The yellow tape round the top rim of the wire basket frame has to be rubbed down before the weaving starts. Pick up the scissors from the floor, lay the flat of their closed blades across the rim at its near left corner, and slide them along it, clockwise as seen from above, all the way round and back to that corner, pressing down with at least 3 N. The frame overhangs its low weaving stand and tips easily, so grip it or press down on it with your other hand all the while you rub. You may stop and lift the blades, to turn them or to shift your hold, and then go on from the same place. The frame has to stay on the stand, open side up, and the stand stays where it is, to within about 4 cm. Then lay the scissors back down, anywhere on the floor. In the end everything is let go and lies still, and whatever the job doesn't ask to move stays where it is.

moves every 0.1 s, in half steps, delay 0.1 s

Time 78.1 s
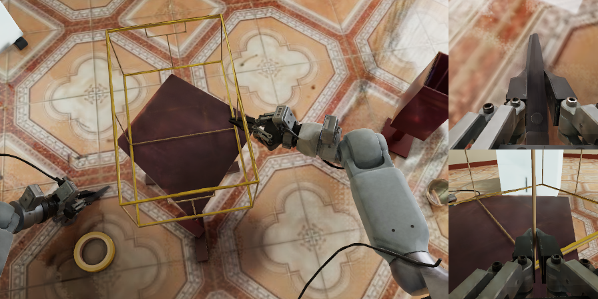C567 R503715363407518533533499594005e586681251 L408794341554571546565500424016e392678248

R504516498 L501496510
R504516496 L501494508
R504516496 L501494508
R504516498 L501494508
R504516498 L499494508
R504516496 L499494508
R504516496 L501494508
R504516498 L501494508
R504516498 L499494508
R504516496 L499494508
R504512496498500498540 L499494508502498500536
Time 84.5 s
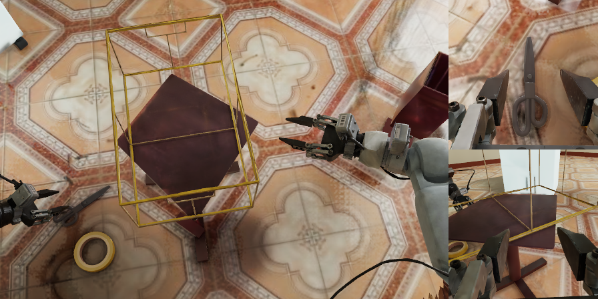C567 R532705352407519533533500594049e605675238 L394766329553571546565500424050e370656227

done
